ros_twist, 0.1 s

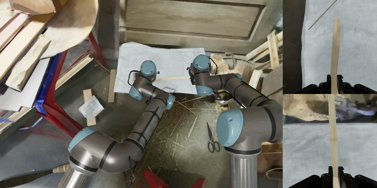R 807 -324 91, 22 -10 -97, -96 15 -23, 14. L 827 -68 71, 22 -10 -97, 97 -12 23, 15. Camera 239 86 1311, 38 -7 -92, -17 -99 0

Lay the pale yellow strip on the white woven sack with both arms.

right_twist: {linear: {x: 0.002, y: 0.000, z: -0.012}, angular: {x: 0.00, y: 0.00, z: 0.00}}
right_gripper: {position: 0.000}
left_twist: {linear: {x: -0.001, y: -0.001, z: -0.012}, angular: {x: 0.00, y: 0.00, z: 0.00}}
left_gripper: {position: 0.000}
